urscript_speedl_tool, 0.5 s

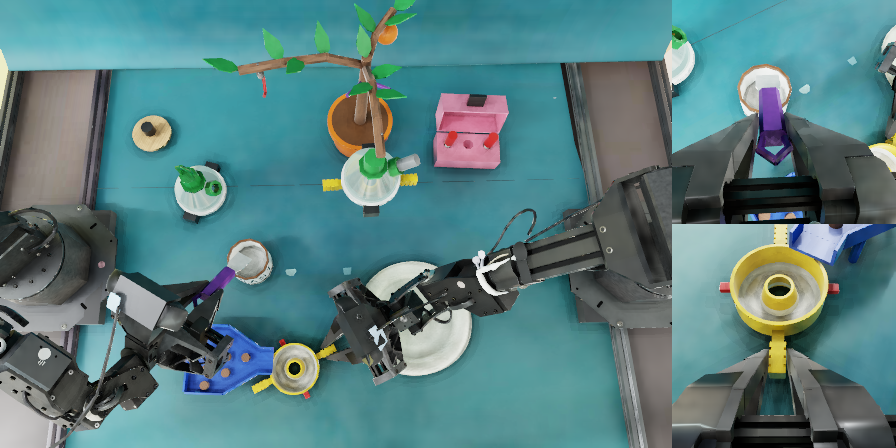R -8 774 6, -71 59 -38, -47 1 88, 12. L -168 645 82, 41 63 66, 87 -5 -49, 17. Camera 796, 0 97 26, 100 0 0

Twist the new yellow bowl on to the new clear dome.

speedl(in_tool([-0.001, 0.008, 0.003, 0.00, 0.00, 0.00]), a=5) # right
rq_move(255) # right
speedl(in_tool([0.000, 0.000, 0.000, 0.00, 0.00, 0.00]), a=5) # left
rq_move(255) # left
